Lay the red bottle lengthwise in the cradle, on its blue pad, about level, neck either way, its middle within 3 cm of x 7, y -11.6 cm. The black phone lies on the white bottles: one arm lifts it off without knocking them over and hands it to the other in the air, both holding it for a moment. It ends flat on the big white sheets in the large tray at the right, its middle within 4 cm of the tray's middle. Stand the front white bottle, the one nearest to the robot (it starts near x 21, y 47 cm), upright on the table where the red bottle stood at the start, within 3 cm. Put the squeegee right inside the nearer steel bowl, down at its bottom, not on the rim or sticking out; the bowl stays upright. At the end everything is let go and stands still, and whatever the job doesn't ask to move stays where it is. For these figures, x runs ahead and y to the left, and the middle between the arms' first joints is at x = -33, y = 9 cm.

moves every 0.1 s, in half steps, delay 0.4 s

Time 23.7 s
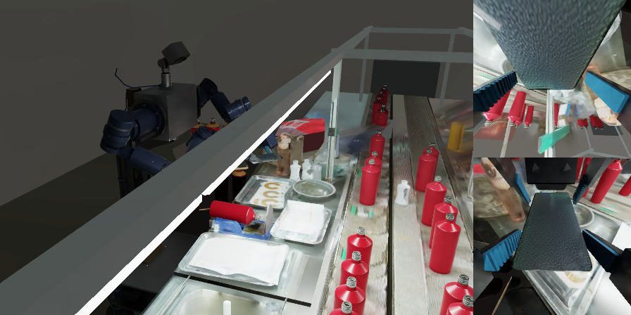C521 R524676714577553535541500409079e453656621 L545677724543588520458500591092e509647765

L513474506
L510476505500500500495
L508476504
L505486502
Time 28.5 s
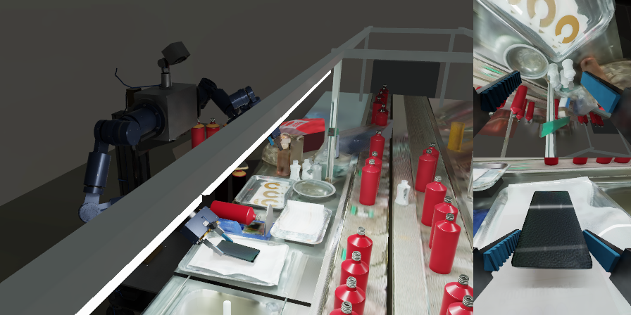C521 R490716580576556467459501409079e365683587 L548666725542588520458500591081e513637765

R500502500500500500514
R500500500500500500510
hold
hold
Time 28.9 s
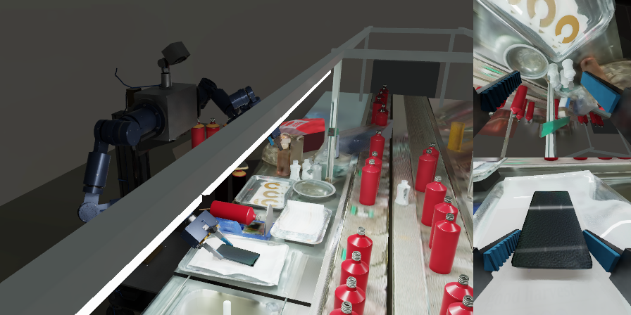C521 R490720580576556467459501409079e364683588 L548666725542588520458500591081e513637765

hold
hold
R500490500
R500478500
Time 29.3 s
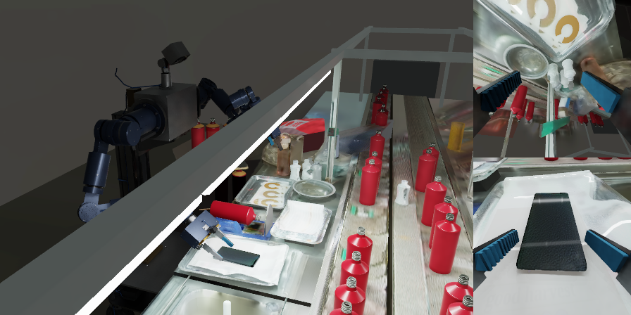C521 R490720580576556467459501409089e364683588 L548666725542588520458500591081e513637765

R496474501
R494476502
R492478503
R491478503
R489478504
R487480505
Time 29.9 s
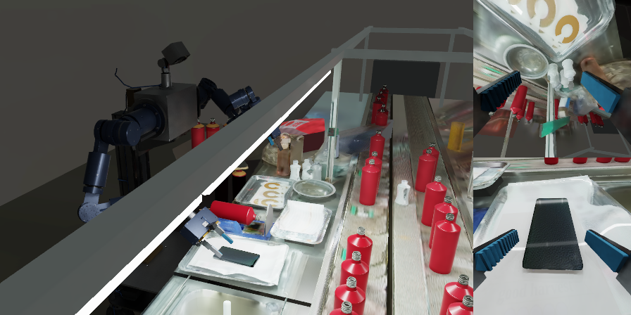C521 R490716580576556467459502409089e364683588 L548666725542588520458500591081e513637765

R487480505
R487478505
R491488503
hold
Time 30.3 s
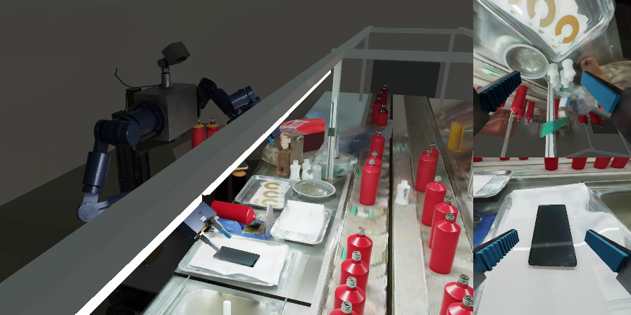C521 R488711581576556467459502409089e364682586 L548666725542588520458500591081e513637765

hold
hold
hold
L499504496498498501500e497502499
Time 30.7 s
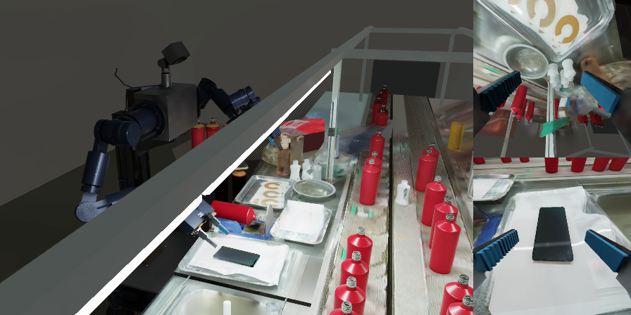C521 R486708582576556467459502409089e363681586 L548666725542588520458500591081e513637765

L495516487494494500500e495510498
L489532476489490500500e490520497
L483546466484486502500e487530498
L476558456477484502500e482538498
L468568448474480503500e478546497
L461576440470474506500e471550496
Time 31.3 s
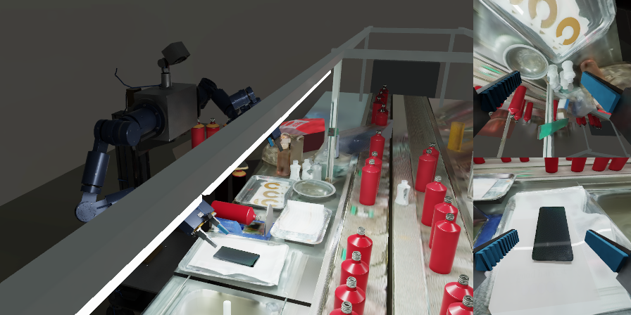C521 R486708582576556467459502409089e363681586 L547668724542589519455502589081e513639765

L453578434467470510500e467554497
L445580430466470512500e463556498
L436580429462468514500e460558500
L429576428464464517500e456558501
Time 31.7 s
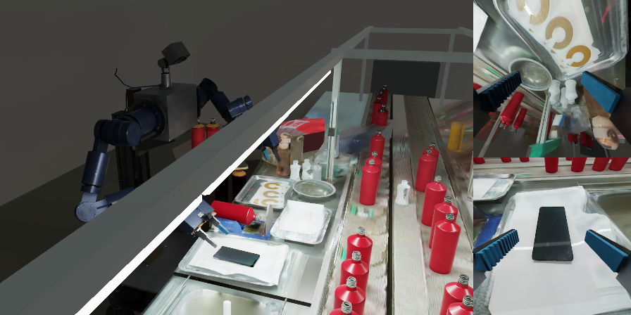C521 R486708582576556467459502409089e363681586 L542681714538592508442517579081e509647764

L426570429465462521500e451552499
L424560432465462521500e449550501
L423554434468462522500e450546503
L422546437469464526500e450540503
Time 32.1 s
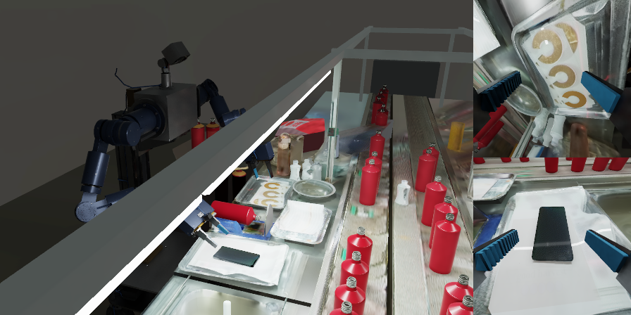C521 R486708582576556467459502409089e363681586 L530697699529595492422529555081e501659764

L423538440472464527500e450538503
L428528447475466526500e452532502
L435522455478472523500e457528505
L444516463482476521500e463522505
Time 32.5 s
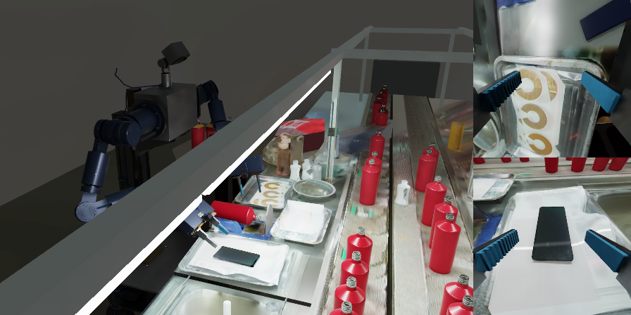C521 R486708582576556467459502409089e363681586 L514710684518595474405524522081e490669764

L455510469485480518500e470516504
L468506477490486512500e478512504
L483504487494492506500e488508502
L492502496e494502502
